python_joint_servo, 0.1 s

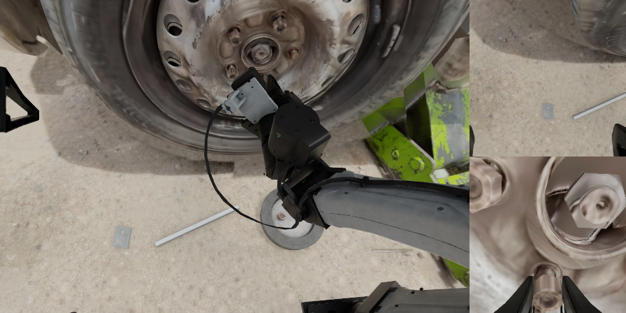R joints 33 90 36 53 33 -45, 410 -96 362, 100 0 -1, 1 -70 71, 21. L joints 13 77 99 -84 7 12, 275 289 454, 48 -2 -88, -2 -100 1, 98. Camera 55 7 699, 50 -7 -86, -8 -100 4
right.servo_j([0.568, 1.570, 0.630, 0.923, 0.572, -0.781])
right.gripper.move(0.021)
left.servo_j([0.219, 1.342, 1.725, -1.471, 0.126, 0.206])
left.gripper.move(0.098)

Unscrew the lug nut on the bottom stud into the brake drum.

right.servo_j([0.579, 1.559, 0.620, 0.924, 0.583, -1.383])
right.gripper.move(0.000)
